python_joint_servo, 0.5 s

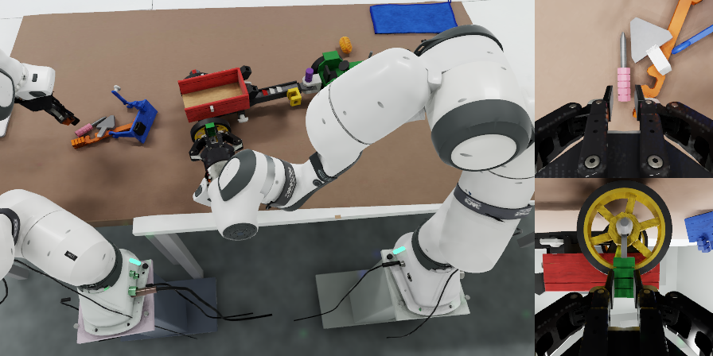R joints 53 16 25 -129 -102 114 -39, 304 131 113, 92 21 -33, -22 97 1, 22. L joints -40 -35 58 -156 25 140 50, 394 526 78, 17 -18 -97, -75 -67 0, 26. Camera -235 17 914, 44 -3 -90, -6 -100 0
right.servo_j([0.923, 0.274, 0.438, -2.248, -1.774, 1.991, -0.687])
right.gripper.move(0.022)
left.servo_j([-0.695, -0.611, 1.005, -2.722, 0.428, 2.436, 0.881])
left.gripper.move(0.026)

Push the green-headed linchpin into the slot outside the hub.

right.servo_j([0.930, 0.304, 0.430, -2.244, -1.795, 1.981, -0.661])
right.gripper.move(0.000)
left.gripper.move(0.027)
